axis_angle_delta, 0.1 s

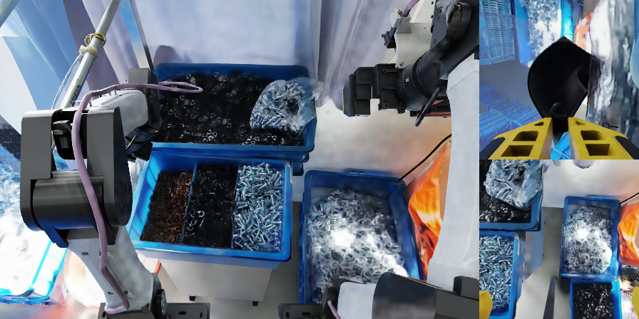R 272 -219 324, 48 -2 -88, 0 -100 2, 94. L 346 289 81, 15 58 -80, 1 -81 -58, 12. Camera -87 9 710, 55 0 -83, 0 -100 0

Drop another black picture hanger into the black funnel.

right position: 0.0 0.0 0.0
left position: 0.3 2.6 -1.3; rotation: 0.91 -0.38 -0.16 7.1; gripper: 0.7
